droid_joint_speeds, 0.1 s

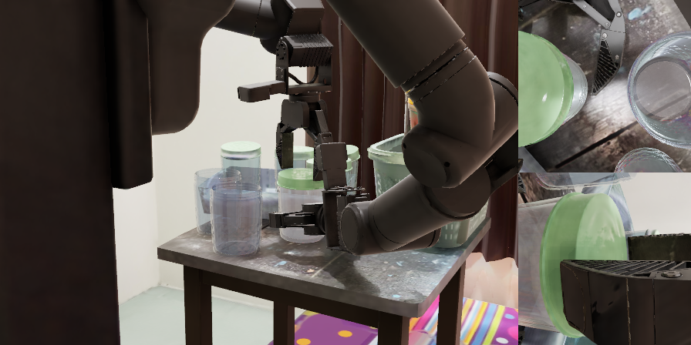R joints -16 -38 63 -84 -32 -17 1, 439 -1 40, 62 74 -25, 77 -64 0, 108. L joints -84 9 -99 -63 -34 -60 -59, 429 -4 106, 0 0 -100, 48 88 0, 108. Camera -621 -570 405, 82 52 -23, 53 -85 0

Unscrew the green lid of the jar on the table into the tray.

[-0.04, 0.07, 0.00, 0.05, 0.00, 0.04, 0.00, 0.00, 0.14, 0.00, 0.20, 0.06, -0.09, -0.11, -0.15, 0.00]
